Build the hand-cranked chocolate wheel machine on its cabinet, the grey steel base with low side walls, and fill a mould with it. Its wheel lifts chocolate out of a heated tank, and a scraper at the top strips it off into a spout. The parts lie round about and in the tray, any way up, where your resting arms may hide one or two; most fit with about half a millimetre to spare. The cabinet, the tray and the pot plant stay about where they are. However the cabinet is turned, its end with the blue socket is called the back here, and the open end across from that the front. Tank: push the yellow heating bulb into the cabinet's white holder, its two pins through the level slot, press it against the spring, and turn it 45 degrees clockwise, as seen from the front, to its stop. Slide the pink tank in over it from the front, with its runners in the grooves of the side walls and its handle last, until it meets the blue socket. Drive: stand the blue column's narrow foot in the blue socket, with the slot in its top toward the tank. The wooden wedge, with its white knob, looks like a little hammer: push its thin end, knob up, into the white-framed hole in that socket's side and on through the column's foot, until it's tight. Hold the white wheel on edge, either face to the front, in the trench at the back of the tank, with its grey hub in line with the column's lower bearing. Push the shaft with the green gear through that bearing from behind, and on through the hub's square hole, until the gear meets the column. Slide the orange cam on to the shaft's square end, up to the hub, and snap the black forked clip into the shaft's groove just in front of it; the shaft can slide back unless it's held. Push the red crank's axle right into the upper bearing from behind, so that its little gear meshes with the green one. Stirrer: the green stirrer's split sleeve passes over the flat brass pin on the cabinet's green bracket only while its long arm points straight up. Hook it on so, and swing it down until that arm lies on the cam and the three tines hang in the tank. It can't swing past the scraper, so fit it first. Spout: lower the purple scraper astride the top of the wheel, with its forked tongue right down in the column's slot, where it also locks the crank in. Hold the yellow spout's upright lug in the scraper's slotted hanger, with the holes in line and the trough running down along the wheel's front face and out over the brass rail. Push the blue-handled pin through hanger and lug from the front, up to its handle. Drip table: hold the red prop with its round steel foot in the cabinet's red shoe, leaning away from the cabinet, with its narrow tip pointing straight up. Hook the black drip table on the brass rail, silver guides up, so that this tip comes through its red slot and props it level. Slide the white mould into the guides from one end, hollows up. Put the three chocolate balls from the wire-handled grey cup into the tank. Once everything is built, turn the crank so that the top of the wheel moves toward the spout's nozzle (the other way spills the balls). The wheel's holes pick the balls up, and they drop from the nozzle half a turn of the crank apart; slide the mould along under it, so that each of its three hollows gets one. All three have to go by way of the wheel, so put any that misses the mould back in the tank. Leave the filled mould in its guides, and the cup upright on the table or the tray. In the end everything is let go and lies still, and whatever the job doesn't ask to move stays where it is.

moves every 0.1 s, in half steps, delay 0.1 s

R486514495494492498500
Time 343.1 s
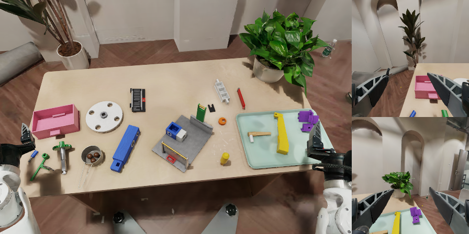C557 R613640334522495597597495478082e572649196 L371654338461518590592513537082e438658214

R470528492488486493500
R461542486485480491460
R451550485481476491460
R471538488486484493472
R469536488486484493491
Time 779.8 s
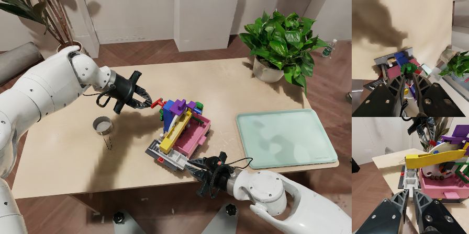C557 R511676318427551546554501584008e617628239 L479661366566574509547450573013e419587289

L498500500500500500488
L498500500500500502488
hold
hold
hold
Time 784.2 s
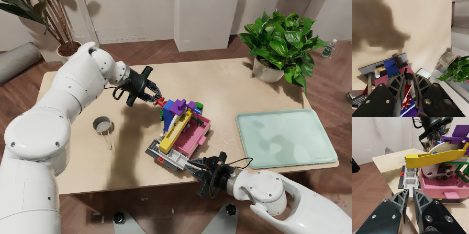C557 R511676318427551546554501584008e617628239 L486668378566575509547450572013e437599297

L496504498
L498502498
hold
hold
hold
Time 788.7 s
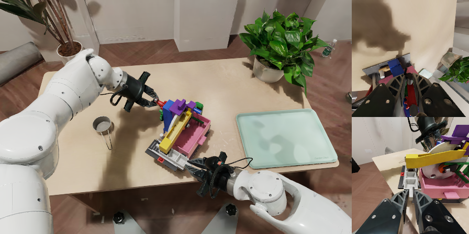C557 R511676318427551546554501584008e617628239 L484671374566575509547450573013e431600295

hold
hold
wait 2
R494500504
R488500507
R483500511
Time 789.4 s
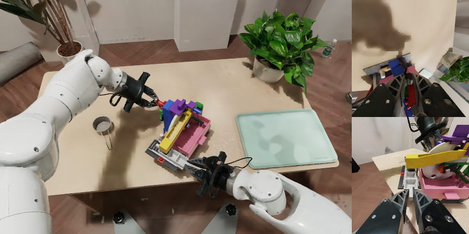C557 R510676318428551546554501584008e616629240 L484671374566575509547450573013e430601294

R481500511
R481500511 L493502490
R481500511 L487502479
R483500511 L486498475
R483500511 L485494477
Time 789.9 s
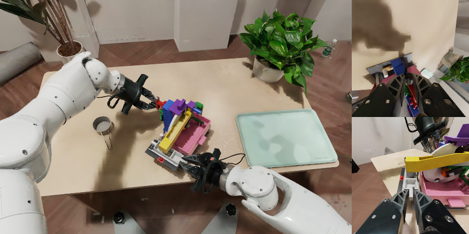C557 R506676321428551546554501584008e613634242 L482671372566575509547450573013e426600293

R490500507 L487486479
R496500504 L487482479
L491478483
L493474488
L496472494
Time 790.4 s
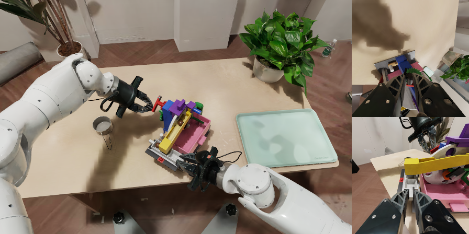C557 R504676322427551546554501584008e611635243 L479668367565575509547450573013e419596289

L498468498
L504468502
L506466506
L509468513
L511472515
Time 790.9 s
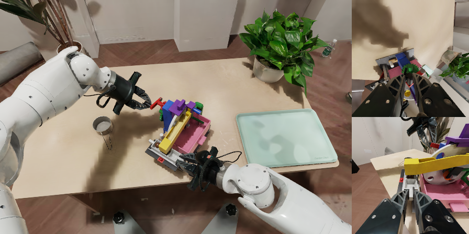C557 R504676322427551546554501584008e611635243 L478662366565576508548451573013e417593288

L511478515
L507484510
L509486513
L511484515
L511484517
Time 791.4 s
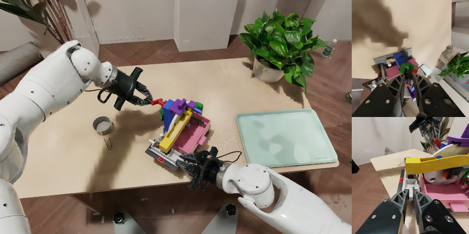C557 R504676322427551546554501584008e611635243 L480659368565576508548451573013e419593289

L513486517
L507492508
L504496504
L504496502
L504496500
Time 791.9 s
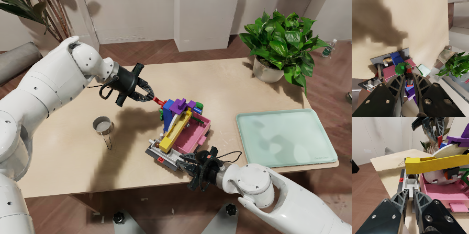C557 R504676322427551546554501584008e611636243 L481657370565575509547450573013e421592291

L504496500
L504496502
L504498500
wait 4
R492500503502500502493
R486500507
R483500509
R483500511
R481500511 L507498510
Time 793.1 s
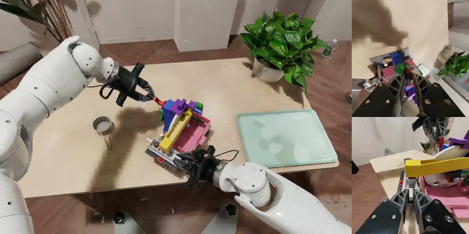C557 R502677324427550547554501584008e609638244 L481657370565575509547450573013e422592291

R481500511 L513498521
R483500509 L516502525
R483498509 L514508525
R490498505 L513516521
R496500502 L511520519
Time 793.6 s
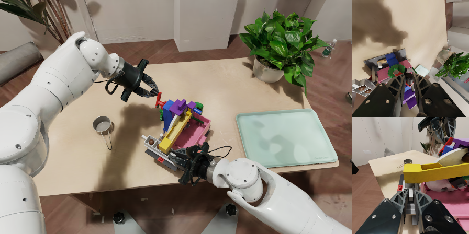C557 R498677326427550547554501584008e606641247 L485658376566575509547450573013e429594294

L509524515
L505528512
L502530506
L500532502
L496532496
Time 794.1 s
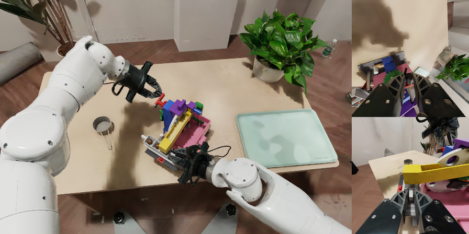C557 R498677327427550547554501584008e605641247 L487664379566575509547450573013e436599297

L493530492
L491524487
L489520487
L491516487
L492510494
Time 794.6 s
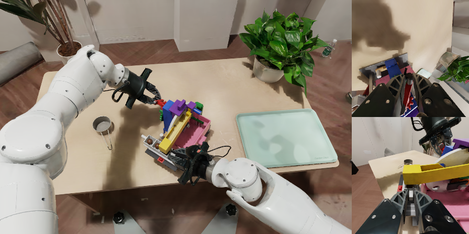C557 R498677327427550547554501584008e605641247 L485669376566575509547450573013e434601296

L493508492
L491508489
L491508487
L491506489
L492504494
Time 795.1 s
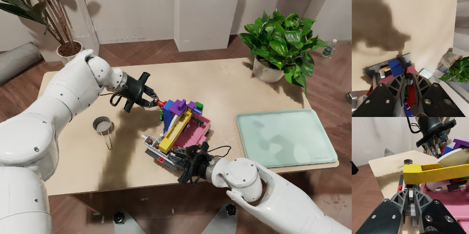C557 R498677327427550547554501584008e605641247 L484671374566575509547450573013e430601295

L496502498
hold
Le496510498
Le496510498
hold
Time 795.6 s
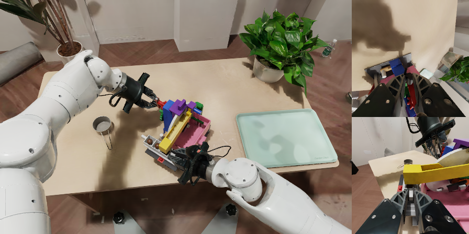C557 R498677327427550547554501584008e605641247 L484671373566575509547450572013e429601294

hold
hold
R506500496 L498502500500500500514
R513498491 L498502500500500500512
R517500489 L484484499498496500509
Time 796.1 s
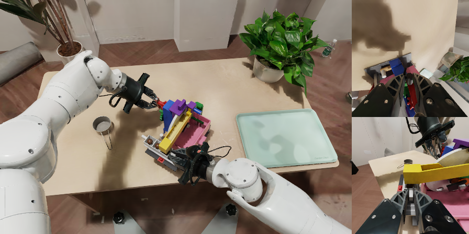C557 R498677326427550547554501584008e606641247 L484672373566575509547450573019e428601293

R519500487 L470464498496494498500
R519500487 L466454496490484493500
R519500487 L466456492485472491500
R519498489 L467464480483470491500
R519498489 L470470468481472489500
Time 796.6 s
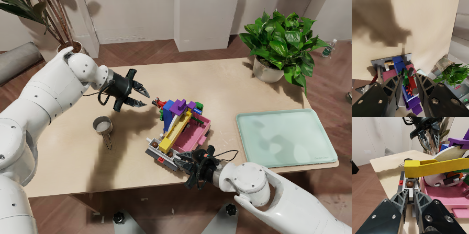C557 R503677323427550547554501584008e610637244 L475664372567573512532456584024e419598289

R510500493 L472478460481472489500
R504500496 L471482456481470491500
R502498500500500500514 L475482454481470491500
R502498500500500500513 L475484454483472489500
R517488489500500500510 L475486452483472489500
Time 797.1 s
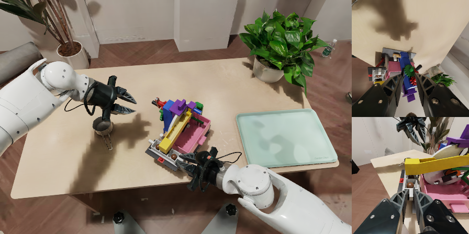C557 R504677322427550547554501584014e612634242 L466660361569570519502472596024e404595276

R533476480 L475488452481470491500
R553472487 L477488454481472491500
R564470494 L479486459485474491500
R548480499 L486490473490482493500
R548486509 L493492480492490496500
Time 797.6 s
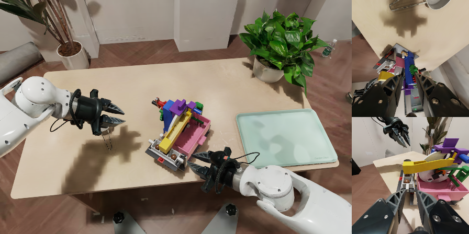C557 R514670320427549547554501584019e620622240 L459657350568569525475490596024e394594261

R557480520 L491492481492488496500
R570480530e524432499 L487492481492486496500
R568482530e520432501 L495494488496492496500
R566482530 L502496496
R568482532 L504496500
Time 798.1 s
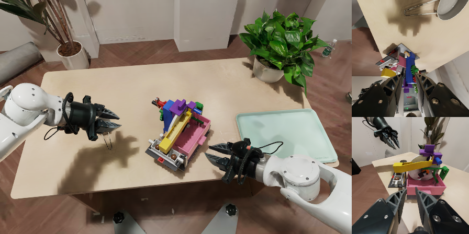C557 R528664325426549546554502584019e625606240 L456657346568568527466497594024e391594256

R545492521 L502496502
R545492521 L502496502
R552482527
R564482534
R541490521
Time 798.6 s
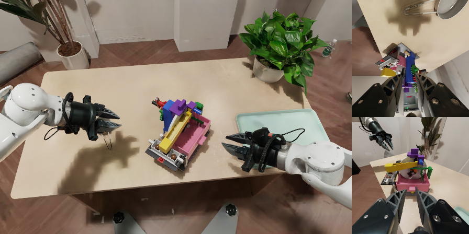C557 R541660331426549546554502584019e627589244 L457656346568568527466497594024e391594256

R533490518
R533486518
R535486522
R529488520
R519490513
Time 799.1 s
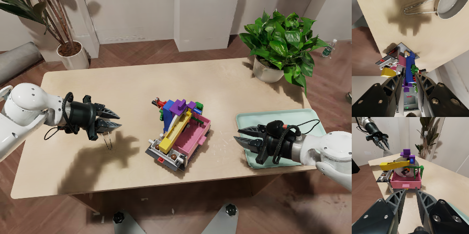C557 R550658335427550546554502584019e626582246 L457656346568568527466497594024e391594256

R515492511
R513492509
R513492511
R513492511
R513490511
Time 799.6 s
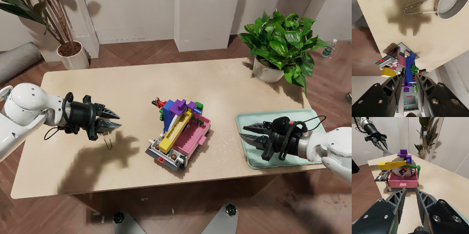C557 R553657337427550546554502584019e626581246 L457656346568568527466497594024e391594256

R513490511
R507494508
R504496504
R500496502
R500496502
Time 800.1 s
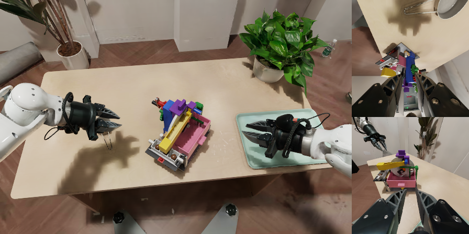C557 R555656339427550546554501584019e626580246 L457656346568568527466497594024e391594256

R500496504
R500496504
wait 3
L510518501504508500500
L520534501508514502500
L526554500510520503475
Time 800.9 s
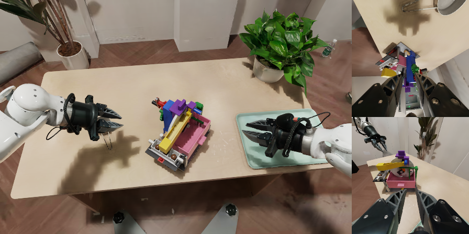C557 R555655339427550547554501584019e626580246 L459658347570567526470494595024e392595257

L530562500512524501475
L516546499506514502490
L518544499506514502500
L528554502512520503500
L524554498508518502500
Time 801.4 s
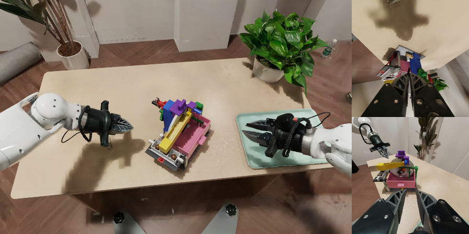C557 R555655339427550547554501584019e626580246 L466670347573565520487484598000e396599265

L522554499508518502500
L528562502512522503500
L526554500510520503500
L524552501510520503500
L526554504512520501500
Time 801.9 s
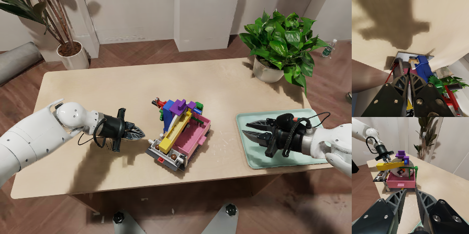C557 R555655339427550547554501584019e626580246 L474683347576564513506474596000e403605273

L524552499508518502500e533536524
L520542499508514502500
L524530503508512500500
L518526501506512502500
L514522503504510502500
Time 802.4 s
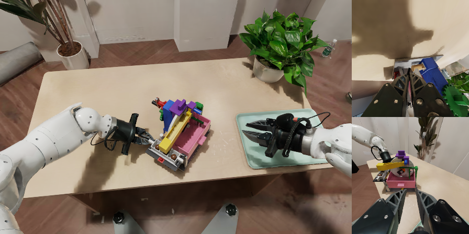C557 R555655339427550547554501584019e626580246 L481693347577564506521466592000e411612279

L506518500
L504516498502504502500
L506514498504506502500
L508512499504506500500
L508512500
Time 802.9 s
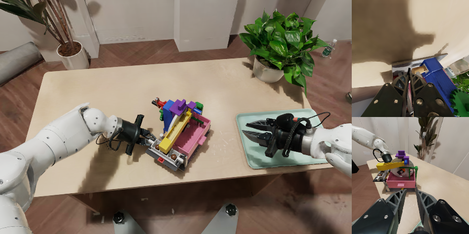C557 R555655339427550547554501584019e626580246 L484696347577564504526463589000e415614281

L506514500502504502500
L504512498502506502500
L500508500
L496506500
L496504498
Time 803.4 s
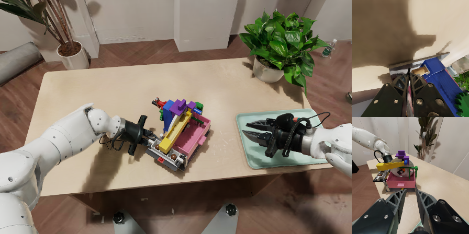C557 R555655339427550547554501584019e626580246 L486698348577564503529461588000e417616283

L496504498
L496504498
L496504498
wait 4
L502500502
L502500504
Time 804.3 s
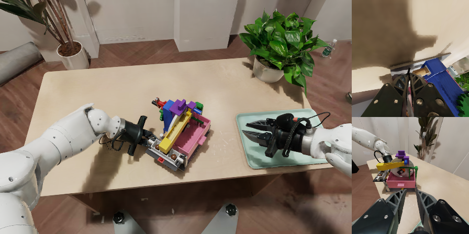C557 R555655339427550547554501584019e626580246 L485699348577564502529462588000e417616283

L506498504
L506498506
L506496506
L506496506
L506496504
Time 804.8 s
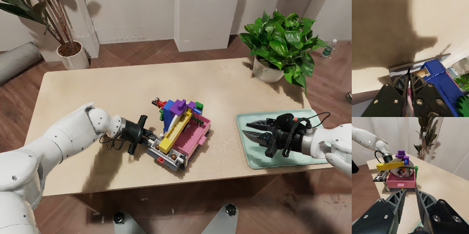C557 R555655339427550547554501584019e626580246 L486699348576565502530462588000e418616283

L506496504
L506496506
L506496506
L506496506
L506496506
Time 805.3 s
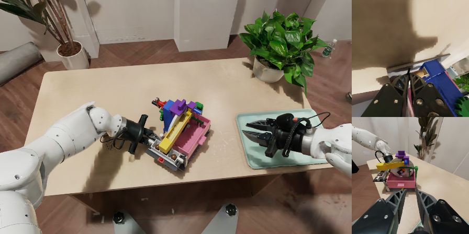C557 R555655339427550547554501584019e626580246 L486699349576565502530462588000e419616284

L506496504
L508494506
L508494506
L507494508
L500500500500500500500
